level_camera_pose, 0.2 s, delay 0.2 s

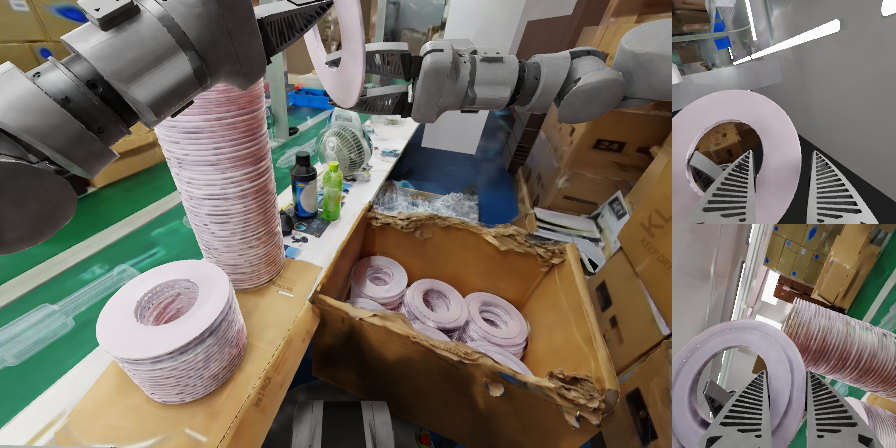R 3 67 453, -99 2 11, 6 93 36, 50. L -18 -58 377, 63 -41 66, -2 -85 -52, 75. Base. Camera 543, 1 59 81, 100 -2 0
R501517363401502511506593536050 L496486344563459566498415448075 B500500500

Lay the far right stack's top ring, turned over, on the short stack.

R501516363401502511506593536040 L496486344562459567498414449040
